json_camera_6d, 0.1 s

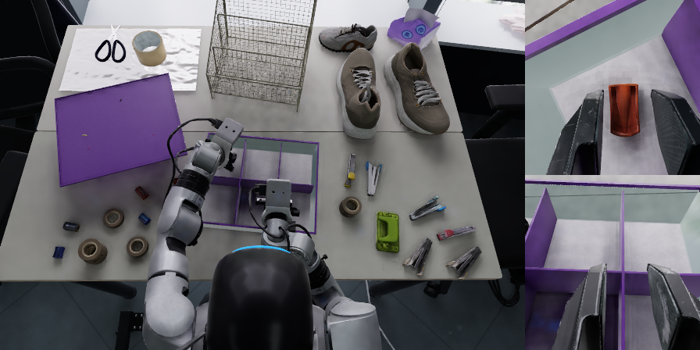R 37 24 823, 7 -63 77, 100 7 -2, 23. L -90 -54 930, 20 -7 98, 85 51 -14, 27. Camera 851, 1 -41 -91
{"right": {"position": [0.037, 0.024, 0.823], "rotation": [0.041, -0.773, -0.633, 0.997, 0.073, -0.025], "gripper": 0.023}, "left": {"position": [-0.090, -0.054, 0.930], "rotation": [0.484, -0.860, -0.165, 0.852, 0.506, -0.137], "gripper": 0.027}}

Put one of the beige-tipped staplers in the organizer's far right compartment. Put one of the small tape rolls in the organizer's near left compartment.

{"right": {"position": [0.037, 0.024, 0.823], "rotation": [0.042, -0.773, -0.633, 0.997, 0.074, -0.024], "gripper": 0.024}, "left": {"position": [-0.091, -0.063, 0.907], "rotation": [0.481, -0.853, -0.203, 0.848, 0.511, -0.140], "gripper": 0.026}}
